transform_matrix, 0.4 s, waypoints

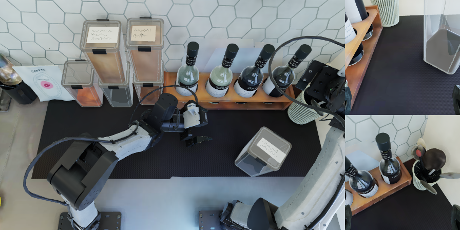R 299 -399 421, 66 -37 -65, -49 -87 0, 98. L 303 -154 137, 10 -94 -33, -99 -8 -7, 98. Camera 5 -6 881, 41 -4 -91, -1 -100 4
right matrix: 0.568 -0.489 0.662 0.299 -0.315 -0.872 -0.375 -0.399 0.760 0.005 -0.649 0.421; gripper: 0.098
left matrix: -0.037 -0.995 0.098 0.303 -0.339 -0.079 -0.937 -0.154 0.940 -0.068 -0.335 0.137; gripper: 0.098

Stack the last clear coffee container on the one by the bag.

right matrix: 0.568 -0.490 0.661 0.299 -0.314 -0.872 -0.376 -0.399 0.761 0.006 -0.649 0.421
left matrix: -0.071 -0.976 -0.206 0.275 -0.332 0.218 -0.918 -0.196 0.941 0.003 -0.339 0.090
